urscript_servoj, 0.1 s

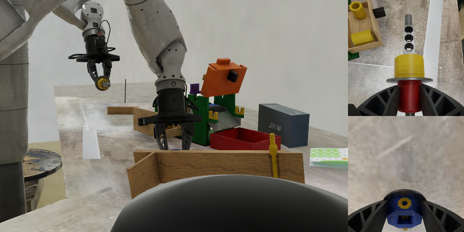R joints 37 -81 -70 -97 74 47 41, 388 -235 28, -8 -41 -91, 98 -17 -1, 36. L joints -89 -45 101 -121 -72 -1 -55, 296 212 163, 1 -51 -86, -100 -3 0, 26. Camera 49 -1060 294, 37 91 -19, 93 -37 0
servoj([0.6462, -1.4119, -1.2219, -1.7017, 1.2978, 0.8169, 0.7149]) # right
rq_move(153) # right
servoj([-1.5537, -0.7771, 1.7601, -2.1156, -1.2645, -0.0203, -0.9565]) # left
rq_move(182) # left

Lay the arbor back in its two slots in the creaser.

servoj([0.6313, -1.4146, -1.2205, -1.6922, 1.3030, 0.8188, 0.7084]) # right
rq_move(191) # right
rq_move(221) # left
